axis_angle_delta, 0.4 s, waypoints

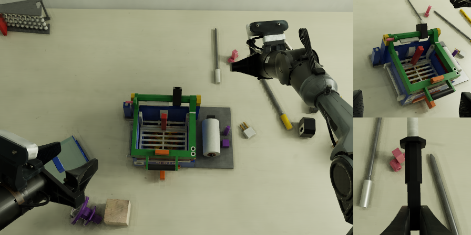R 485 -217 119, 55 8 -83, 12 -99 -1, 10. L 197 159 251, 68 -52 -52, -44 -86 28, 80. Camera 3 2 849, 42 -3 -91, 0 -100 4

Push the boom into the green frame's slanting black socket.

right position: -4.4 5.7 1.8; rotation: 0.05 0.22 0.97 4.7; gripper: 0.0
left position: 0.6 -2.4 -0.9; rotation: -0.38 0.92 0.10 13.5; gripper: 6.8
